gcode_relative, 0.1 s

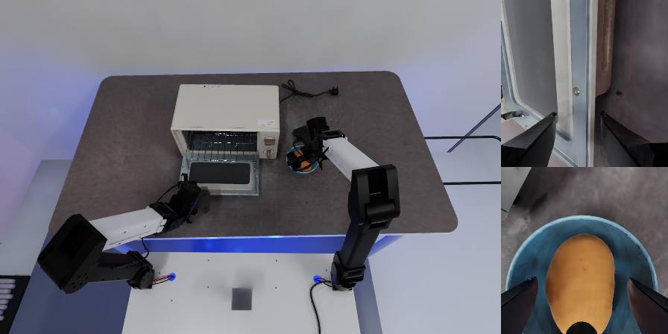R 407 -214 61, 34 16 -93, 43 -90 0, 74. L 288 182 40, 73 -1 -69, -69 1 -73, 38. Camera -128 -34 917, 50 1 -86, 1 -100 -1

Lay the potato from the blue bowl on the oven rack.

T1 G91 G1 X-0.2 Y-0.3 Z-1.4 A0.0 B0.0 C0.0 S74.4
T2 G91 G1 X0.0 Y0.0 Z0.0 A0.0 B0.0 C0.0 S37.9
